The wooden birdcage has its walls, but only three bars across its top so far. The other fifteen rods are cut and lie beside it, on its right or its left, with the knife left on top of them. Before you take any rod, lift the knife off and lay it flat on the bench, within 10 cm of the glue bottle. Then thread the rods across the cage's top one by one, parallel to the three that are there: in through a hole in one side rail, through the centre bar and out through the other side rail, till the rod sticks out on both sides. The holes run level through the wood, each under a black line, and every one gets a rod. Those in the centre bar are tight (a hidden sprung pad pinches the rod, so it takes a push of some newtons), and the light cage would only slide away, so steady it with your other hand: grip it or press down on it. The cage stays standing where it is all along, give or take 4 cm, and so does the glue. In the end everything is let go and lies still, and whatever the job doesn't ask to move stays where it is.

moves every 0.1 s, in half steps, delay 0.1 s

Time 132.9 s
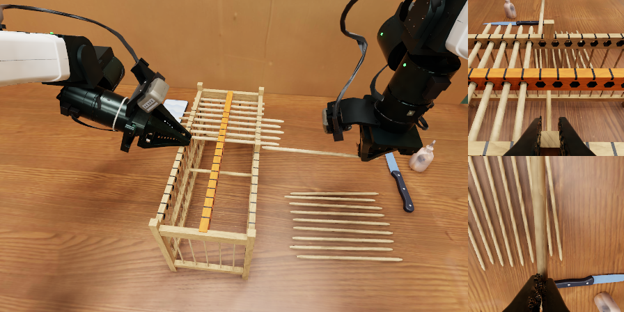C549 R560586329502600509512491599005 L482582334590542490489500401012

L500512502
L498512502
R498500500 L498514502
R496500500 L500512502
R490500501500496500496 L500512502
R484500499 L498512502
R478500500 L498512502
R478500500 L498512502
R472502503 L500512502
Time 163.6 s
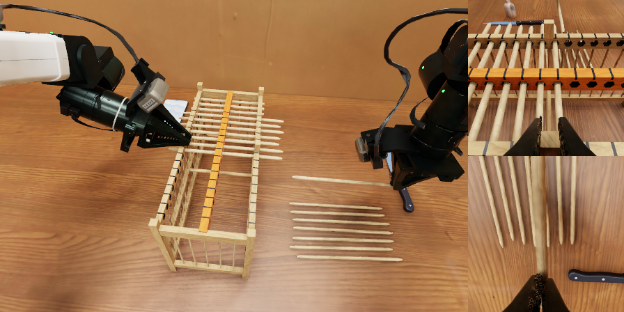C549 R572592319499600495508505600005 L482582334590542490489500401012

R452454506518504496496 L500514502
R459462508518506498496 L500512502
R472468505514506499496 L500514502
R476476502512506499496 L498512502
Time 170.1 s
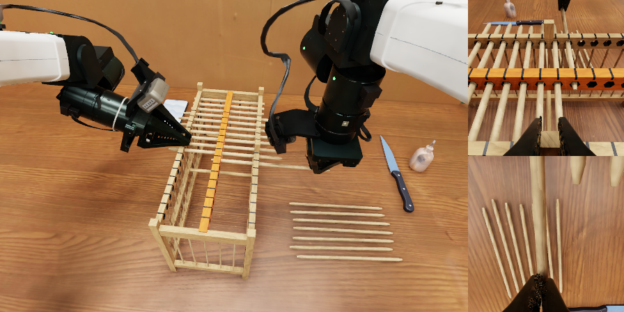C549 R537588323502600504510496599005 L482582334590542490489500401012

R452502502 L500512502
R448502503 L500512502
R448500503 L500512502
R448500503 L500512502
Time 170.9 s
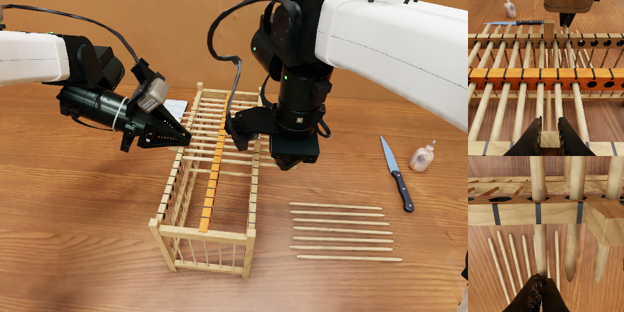C549 R522588324503600504510495599005 L482582334590542490489500401012

R450502507 L500512502
R460502506 L500512502
R472502505 L500512502
R482502504 L500512502
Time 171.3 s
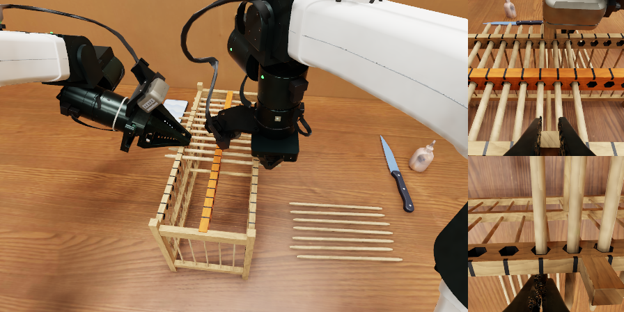C549 R516588325503600505510495599005 L482582334590542490489500401012

R502500502498500504514 L500512502
R518500500498498504510 L500512502
R548498496500498502506 L500512502
R580496493 L500512502
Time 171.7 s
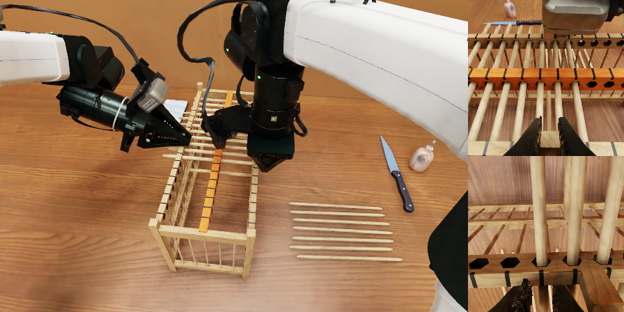C549 R516589325501600504510496599014 L482582334590542490489500401012

R593490487502498496500 L500512502
R600490495506498495500 L500512502
R598500497506494497500 L500512502
R600510497504492496500 L500512502
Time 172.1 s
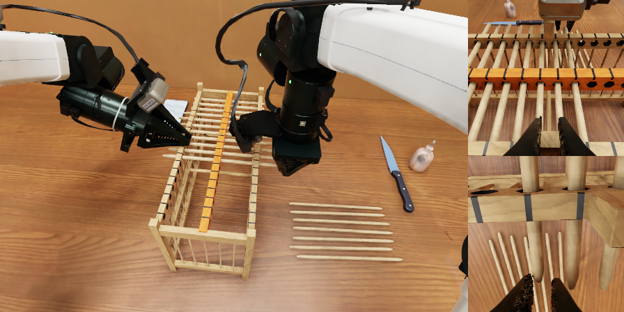C549 R528591324501600502512498599014 L482582334590542490489500401012

R602518497502492496500 L500512502
R596520495504490498500 L500512502
R594520495504490498500 L500512502
R592520494502490498500 L500512502
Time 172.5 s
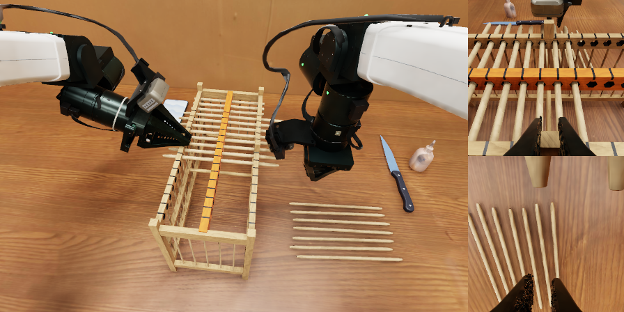C549 R544598326501600502512498599014 L482582334590542490489500401012

R592520494502490498500 L500512502
R590522494502490498500 L500512502
R590528492500490498500 L500512502
R587532490498490498500 L500512502
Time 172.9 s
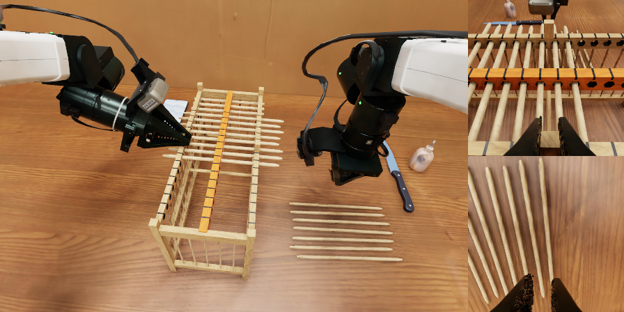C549 R556602328501600503512497599014 L482582334590542490489500401012

R587536490496490500500 L500512502
R587544488494488499500 L500512502
R587548488494488499500 L500512502
R583546486494488499500 L500512502
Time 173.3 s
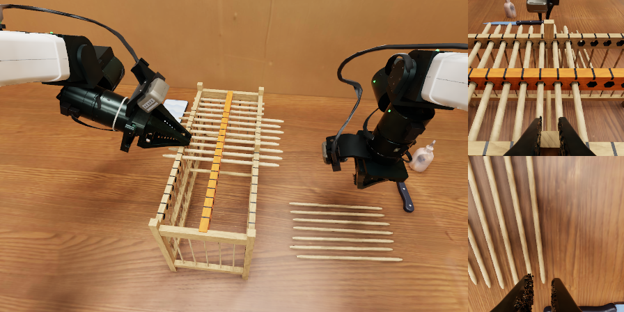C549 R569609329501600504510496599014 L482582334590542490489500401012

R559530485494490501500 L500512502
R541536482494492501500 L500512502
R533540485496492500500 L500512502
R528546481494494501500 L500512502
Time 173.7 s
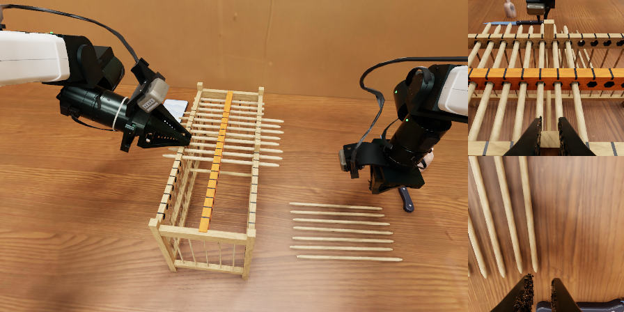C549 R576614331501600504508496600014 L482582334590542490489500401012

R528542477494496501500 L500512502
R528534477494496499500 L500512502
R524524478 L500512502
R518522478 L500512502
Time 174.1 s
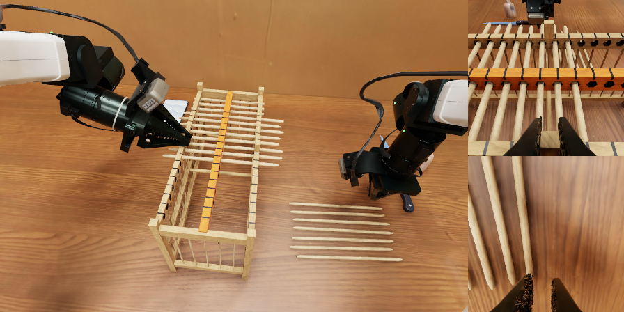C549 R578620330500600503507497600014 L482582334590542490489500401012

R516522478 L500512502
R516522478 L500512502
R514524477 L500512502
R514522479 L500512502
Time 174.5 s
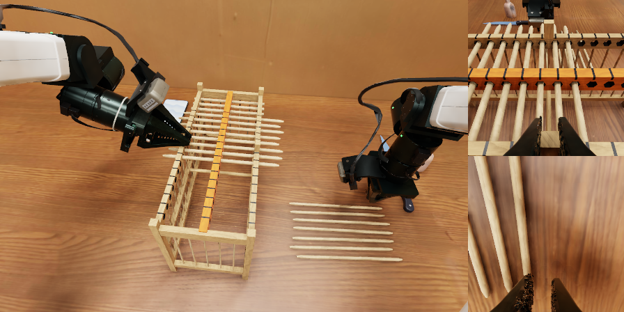C549 R578623330500600503506497600014 L482582334590542490489500401012

R514516477 L500512502
R516510478 L500512502
R516506478 L500512502
R516506480 L500512502
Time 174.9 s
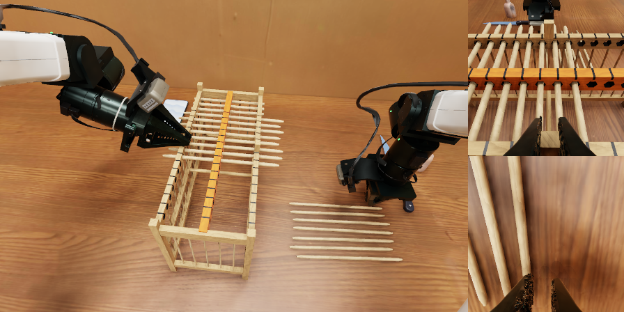C549 R578624330500600503506497600014 L482582334590542490489500401012

R516506480 L500512502
R516506480 L500512502
R512504483 L500512502
R507500489 L500512502
R506498495 L500512502
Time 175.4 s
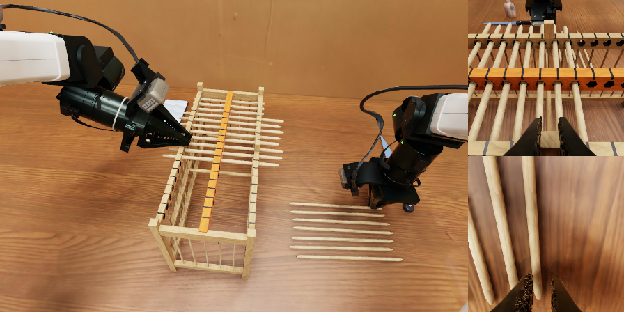C549 R580625328500600501506499600014 L482582334590542490489500401012

R504496500 L500512502
R504496500 L500512502
R504496500 L500512502
R502496500 L500512502
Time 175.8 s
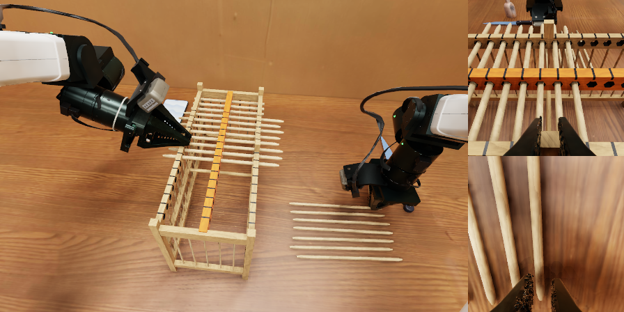C549 R580625328500600501505500600014 L482582334590542490489500401012

R502496500 L500512502
R500496500 L500512502
R500496500 L500512502
R500496502 L500512502
R500496502 L500512502
R500502502 L500512502
R500506500500502502500 L500512502
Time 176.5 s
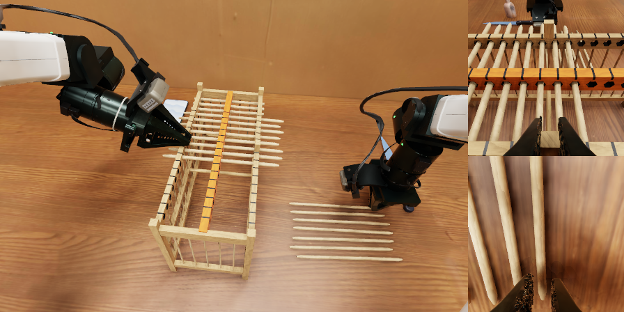C549 R580625327500600500506500600014 L482582334590542490489500401012

R500508498498502502500 L500512502
R498514496496500502500 L500512502
R498518496 L500512502
R497522494494500503500 L500512502
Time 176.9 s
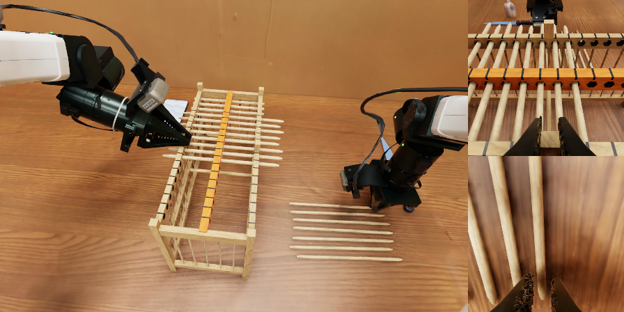C549 R580626327500600501506499600014 L482582334590542490489500401012

R497520494494500503500 L500512502
R497520494494500503500 L500512502
R497520494494500503500 L500512502
R495520494494500503500 L500512502
R495520494494500503500 L500514502
R495520494494500503500 L500512502
R498516496 L500512502
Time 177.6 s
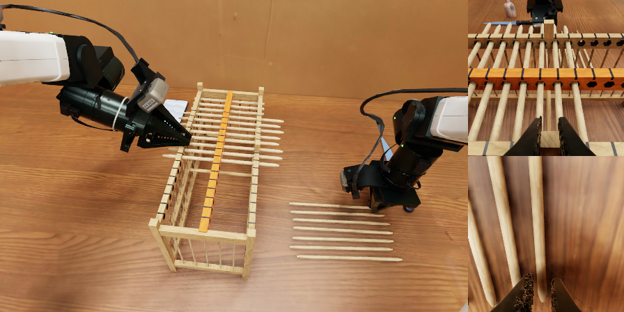C549 R580627327500600499506501600014 L482582334590542490489500401012

R498510498 L498512502
R498504500 L500512502
L500512502
L500512502
L500512502
L500512502
L500512502
L500512502
R500502500498500500486 L500514502
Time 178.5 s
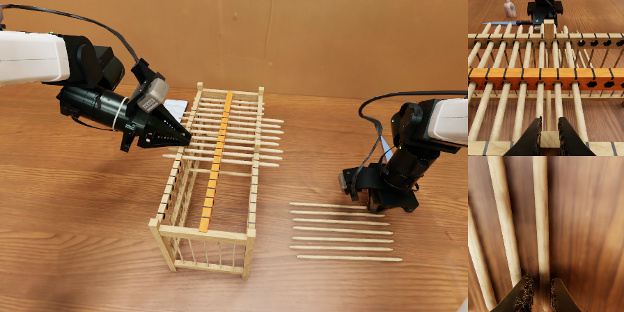C549 R580628327500600498506502600014 L482582334590542490489500401012

R500502500498500500486 L500512502
L500512502
L500512502
L500512502
R503482506506500497496 L500512502
R503460514512500497496 L500512502
R505438516518500494496 L500512502
R508414523525500492496 L500512502
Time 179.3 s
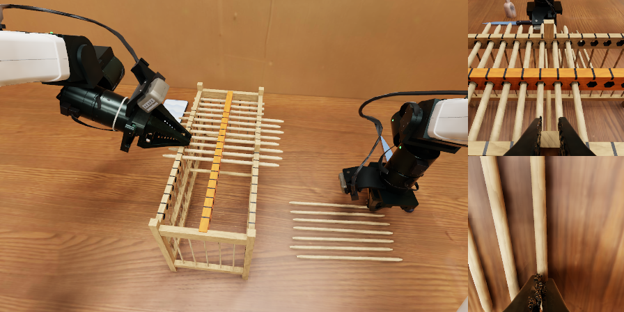C549 R580627328500600500506500600005 L482582334590542490489500401012

R499390506522502494496 L500512502
R488382483510502497496 L500512502
R481372464502504500496 L500512502
R479360468504506500496 L500512502
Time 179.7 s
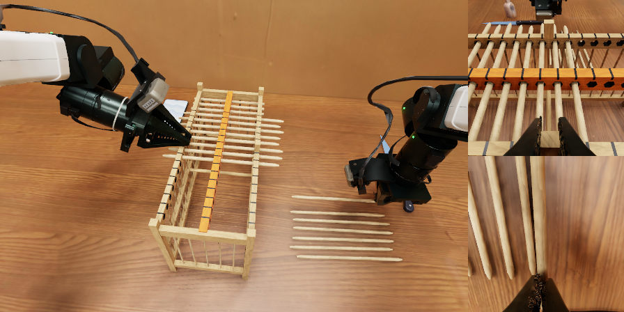C549 R579615323500600499506501600005 L482582334590542490489500401012

R475348470508506497496 L500512502
R471346470508506497496 L500512502
R462372481512506497496 L500512502
R455400492516504497496 L500512502
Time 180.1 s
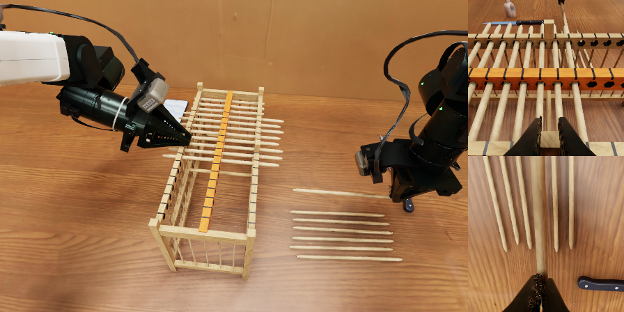C549 R574596315498600494508506599005 L482582334590542490489500401012

R450432501518504496496 L500512502
R452450504518506496496 L500514502
R458458506518506498496 L500512502
R472464503516506499496 L500512502
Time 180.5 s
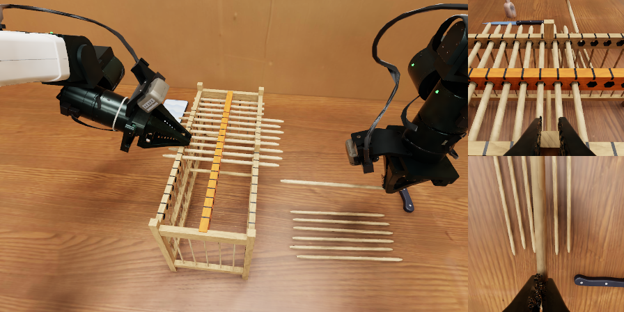C549 R567591316499600497508503600005 L482582334590542490489500401012

R476468498514506499496 L500512502
R476472498512506499496 L500512502
R474474498512506499496 L500512502
R480476498510506499496 L500512502
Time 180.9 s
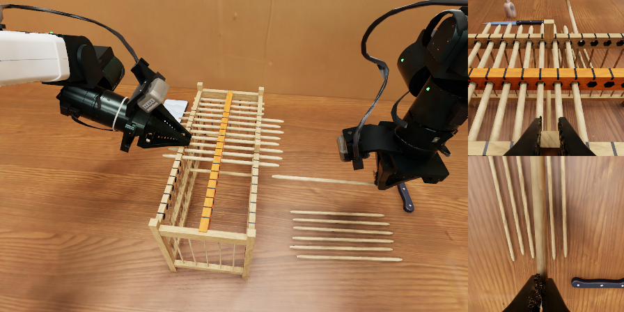C549 R564590316500600500509500600005 L482582334590542490489500401012

R482476496510506499496 L500512502
R480476496510506499496 L500512502
R478474496512504499496 L500512502
R484474495512504499496 L500512502
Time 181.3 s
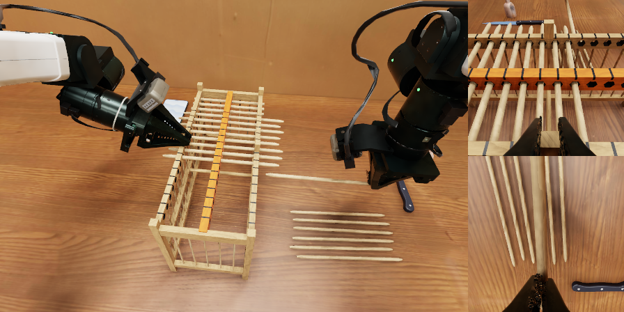C549 R561590317500600500511500599005 L482582334590542490489500401012

R489474495510504499496 L498512502
R493474495510504499496 L500512502
R495476494510502499496 L500512502
R495476494510502499496 L500512502
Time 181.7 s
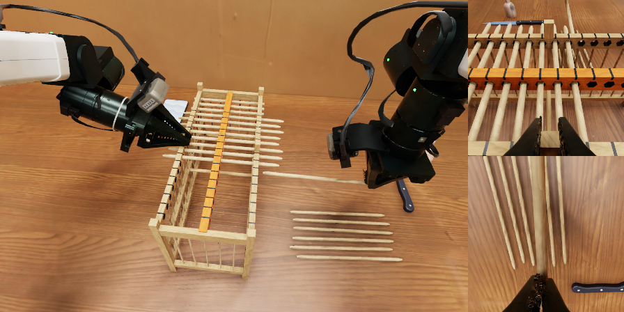C549 R561590317500600501512499599005 L482582334590542490489500401012

R493476495510500499496 L500512502
R496478496508500499496 L500512502
R498488498 L500512502
L500512502
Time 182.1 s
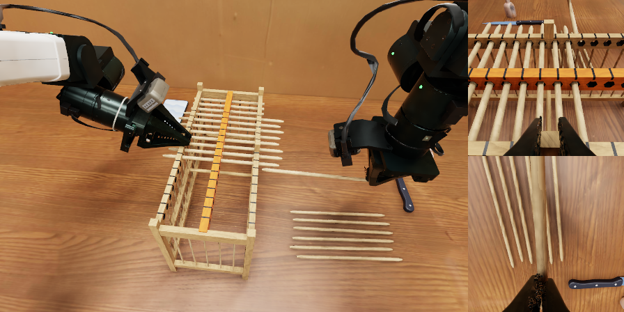C549 R560587316500600505512495599005 L482582334590542490489500401012

L500512502
L500512502
L500512502
L500512502
R498500500 L500512502
R494500501 L500512502
R488500501500496498496 L500512502
R482500502500494498496 L500512502
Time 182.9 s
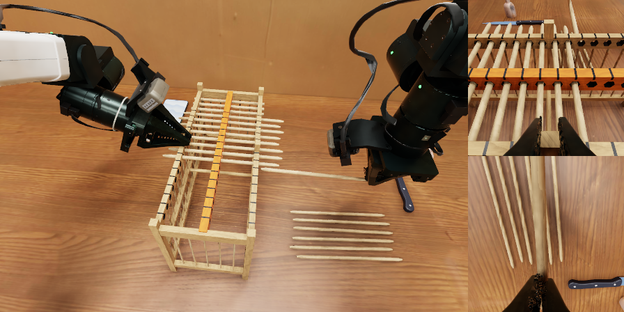C549 R559587316500600505511495599005 L482582334590542490489500401012

R480500500 L500512502
R482500500500500500496 L500512502
R474500502 L500512502
R464502503 L500512502
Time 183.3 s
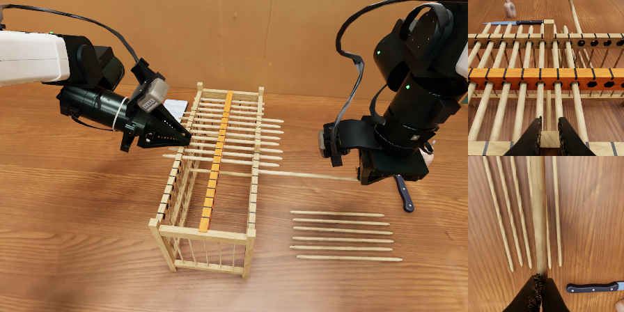C549 R556587316501600505510495599005 L482582334590542490489500401012

R456504506 L500512502
R454506506 L500512502
R453506508 L500512502
R455506508498500500496 L500512502
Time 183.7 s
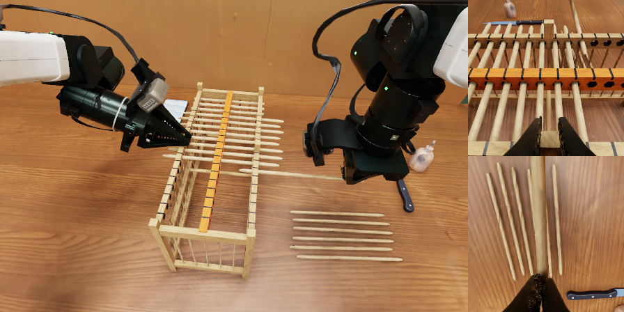C549 R549587317502600506510494599005 L482582334590542490489500401012

R467506509 L500512502
R469506511 L500512502
R473506512 L500512502
R473506512 L500512502
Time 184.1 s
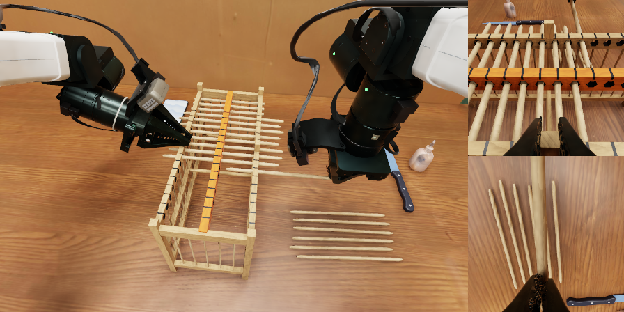C549 R544587317502600507511493599005 L482582334590542490489500401012

R481506512 L500512502
R481506512 L500512502
R481504512 L500512502
R479504512 L500512502
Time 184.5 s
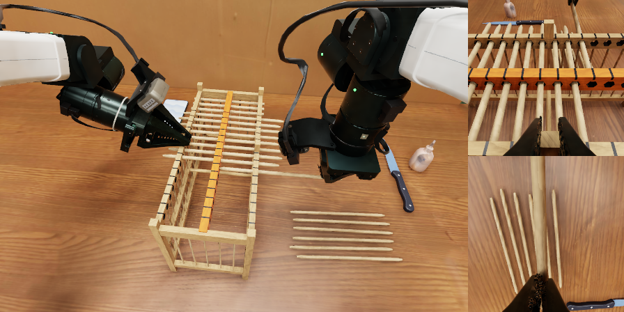C549 R541587317501600507511493599005 L482582334590542490489500401012

R479504512 L500512502
R485504509 L500512502
R489504509 L500512502
R491506509 L500512502
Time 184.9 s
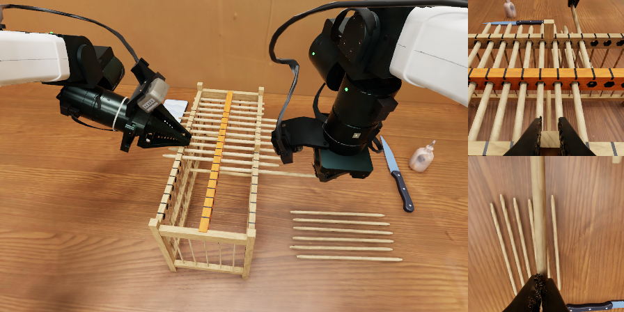C549 R540587318502600507510493599005 L482582334590542490489500401012

R491506509 L500512502
R489506509 L500512502
R491506507 L500512502
R494506503 L500512502
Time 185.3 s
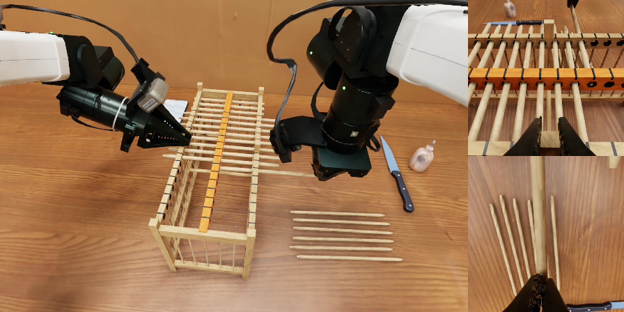C549 R539587318502600506510494599004 L482582334590542490489500401012

R496504500 L500512502
R496504500 L500512502
R496504500 L500512502
L500512502
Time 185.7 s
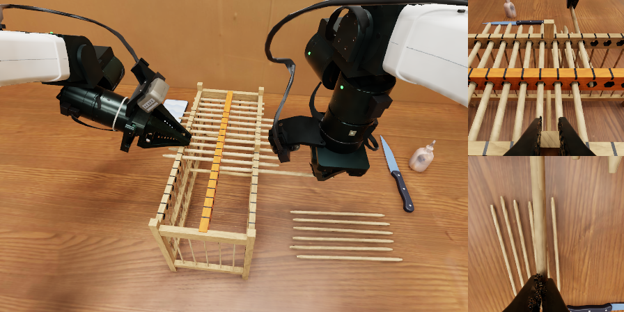C549 R539587318502600505510495599005 L482582334590542490489500401012

L498512502
L500512502
L500512502
R492502501 L500512502
R486502501 L500512502
R472502503500498504496 L500512502
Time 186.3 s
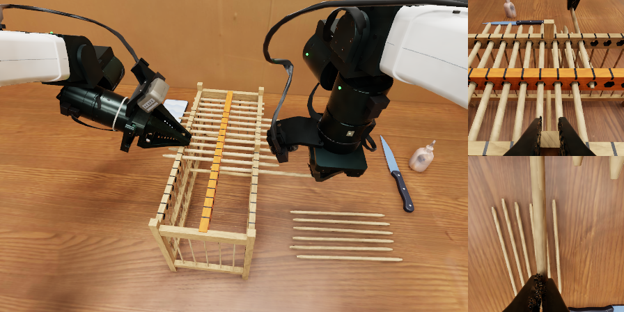C549 R537588318502600505510495599005 L482582334590542490489500401012

R460502504 L500512502
R452500504 L500512502
R448500505 L500512502
R448500503 L500512502
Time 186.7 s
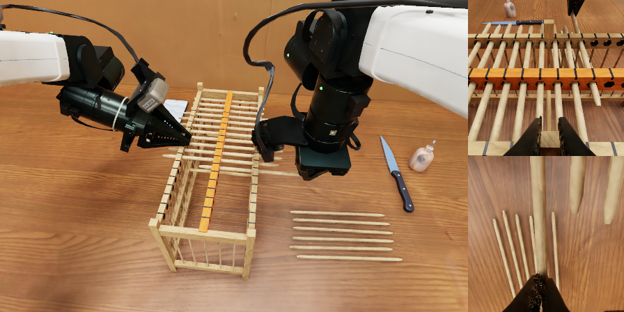C549 R531588319502600505509495599005 L482582334590542490489500401012

R446500505 L500514502
R444500505 L500512502
R444500505 L500512502
R442500505501500506496 L500512502
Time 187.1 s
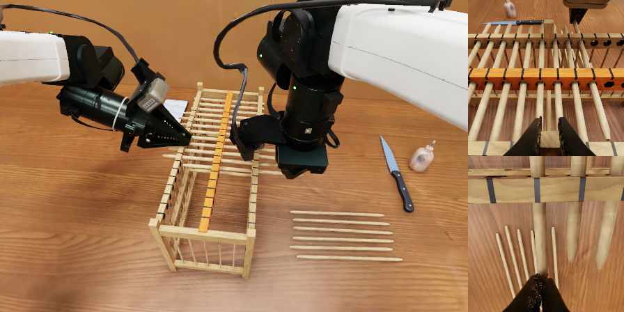C549 R524588320503600505509495599005 L482582334590542490489500401012

R440500505501500508496 L500512502
R444500507501500508496 L500512502
R454500506499500508496 L500512502
R468500505499500506496 L500512502
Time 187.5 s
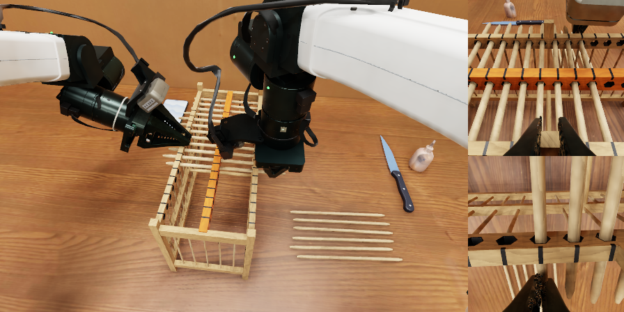C549 R517588320503600505510494599005 L482582334590542490489500401012

R478500504499500508496 L500512502
R498500502501500506514 L500512502
R516500501501498506510 L500512502
R546498496500498504506 L500512502
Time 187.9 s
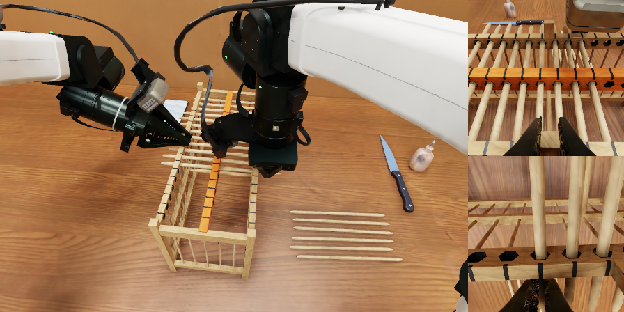C549 R515588321502600506510494599015 L482582334590542490489500401012

R579498491 L500512502
R592486492502498498500 L500512502
R592486496506496499500 L500512502
R594498497508494499500 L500512502
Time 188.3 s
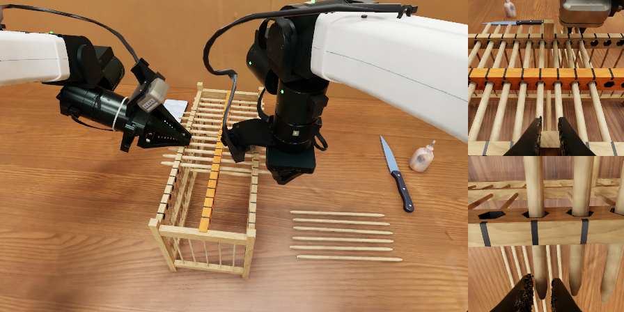C549 R525590320502600502511498599014 L482582334590542490489500401012

R598510497506494499500 L500512502
R596518497504492498500 L500512502
R592520498504490500500 L500512502
R590522498502488500500 L500512502
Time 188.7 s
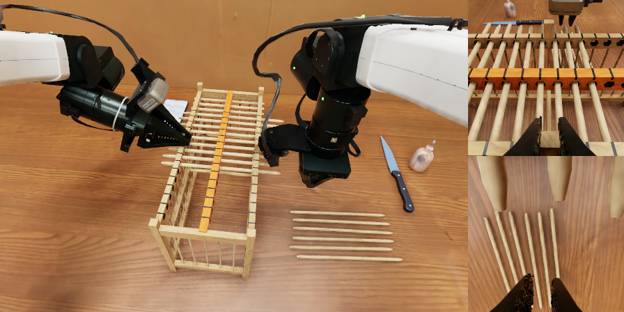C549 R539596321502600502512498599014 L482582334590542490489500401012

R590520496502488500500 L500512502
R588522498504488500500 L500512502
R586526496502488500500 L500512502
R586528494502488500500 L500512502
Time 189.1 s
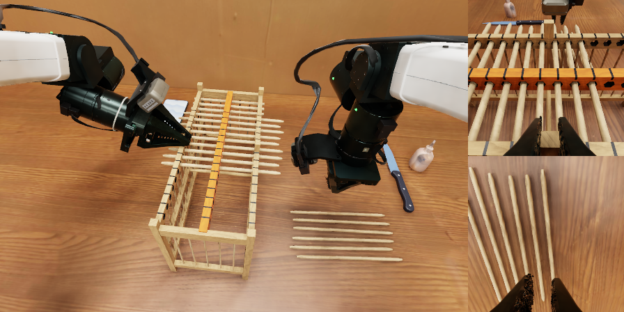C549 R553602322502600502510497599014 L482582334590542490489500401012

R586530494500488500500 L500512502
R586536492498490500500 L500512502
R586542492496490500500 L500512502
R583544490494490501500 L500512502
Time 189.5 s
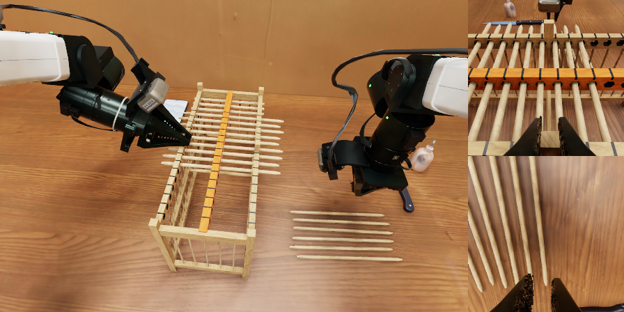C549 R566607324501600504509496600014 L482582334590542490489500401012

R581542491494488501500 L500514502
R557528489496490500500 L500512502
R541532488498490500500 L500512502
R533536491500492500500 L500512502
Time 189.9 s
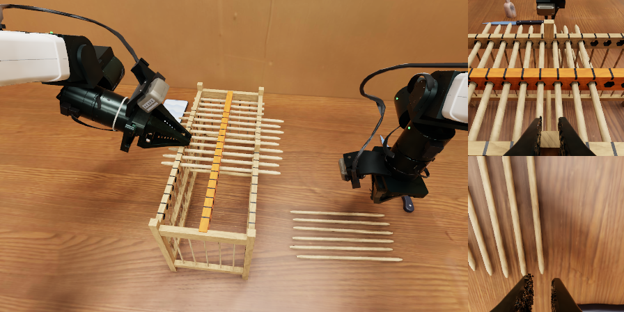C549 R576613325501600503507497600014 L482582334590542490489500401012

R529542485498494500500 L500512502
R528540481496496500500 L500512502
R526530482 L500512502
R523522484 L500512502
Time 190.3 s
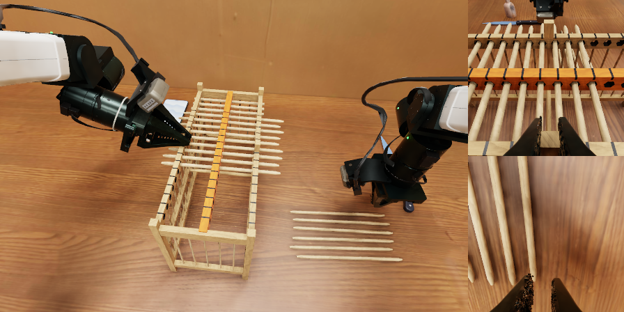C549 R578619325501600503504497600014 L482582334590542490489500401012

R516520482 L500512502
R514520483 L500512502
R512520483 L500512502
R512522483 L498512502
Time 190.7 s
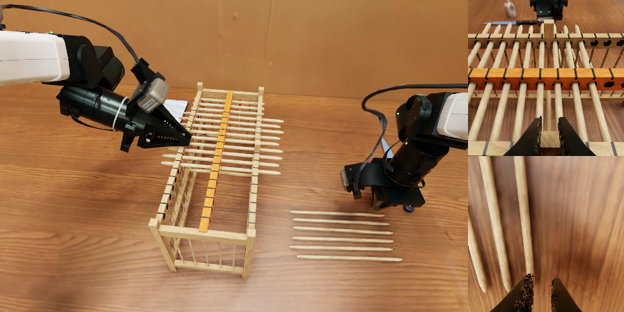C549 R579622325501600503504497600014 L482582334590542490489500401012

R512520483 L500512502
R512514481 L500512502
R512508481 L500512502
R512504483 L500512502
